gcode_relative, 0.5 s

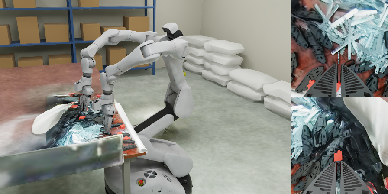R 440 -146 84, 17 11 -98, 57 -82 1, 10. L 341 162 55, 6 1 -100, 23 -97 0, 10. Base. Camera 643 1671 828, -33 -88 -34, -94 35 0

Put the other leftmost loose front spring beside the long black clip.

T1 G91 G1 X0.0 Y0.0 Z0.0 A0.0 B0.0 C0.0 S11.2
T2 G91 G1 X8.7 Y3.9 Z-10.3 A0.1 B0.1 C0.9 S11.0
